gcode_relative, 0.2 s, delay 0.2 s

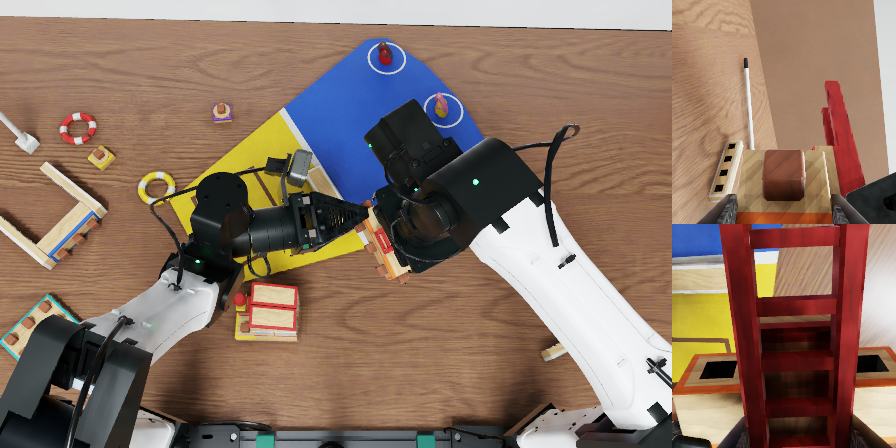R 257 -57 224, 17 14 -98, -87 -45 -22, 31. L 292 -7 197, 22 -97 -11, -17 -14 97, 31. Camera 15 40 893, 36 -3 -93, 0 -100 3

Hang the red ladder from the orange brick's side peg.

T1 G91 G1 X0.3 Y0.6 Z6.0 A0.6 B-0.6 C0.0 S20.5
T2 G91 G1 X2.4 Y1.1 Z-7.4 A0.9 B1.0 C1.2 S48.7
